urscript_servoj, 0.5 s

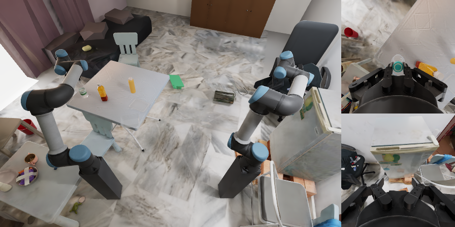R joints -217 -81 88 -109 -123 70, 474 -955 1107, -20 -54 -82, -94 34 0, 85. L joints -174 -64 73 -106 -88 -10, 687 820 1002, 12 4 -99, 29 -96 0, 29. Camera -540 0 2066, 62 -1 -79, -1 -100 0
servoj([-3.7852, -1.4172, 1.5418, -1.8937, -2.1537, 1.2219]) # right
rq_move(1) # right
servoj([-3.0294, -1.1094, 1.2684, -1.8551, -1.5443, -0.1781]) # left
rq_move(169) # left

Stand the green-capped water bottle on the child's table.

servoj([-3.0219, -1.1295, 1.2887, -1.8642, -1.5471, -0.1763]) # left
rq_move(255) # left
